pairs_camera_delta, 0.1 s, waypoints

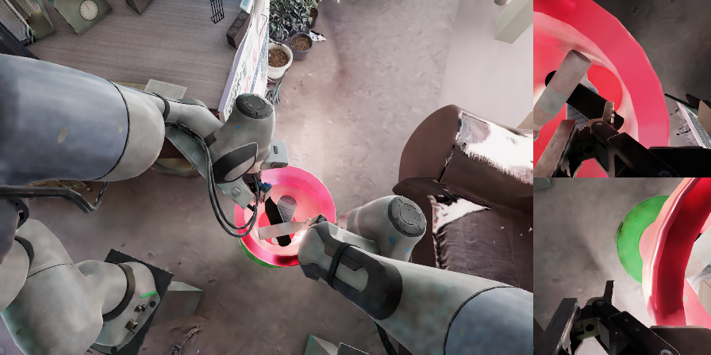R 157 172 788, -20 32 93, -79 -61 4, 80. L -61 38 822, -12 49 86, -77 -59 23, 80. Camera 1041, 0 -36 -93

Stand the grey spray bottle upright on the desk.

R: position x=-3 y=+1 z=+4 rotation rx=-0.9 ry=+0.6 rz=-0.1 grip=-1 | L: position x=+8 y=+1 z=+0 rotation rx=-0.6 ry=+0.3 rz=-0.9 grip=-1
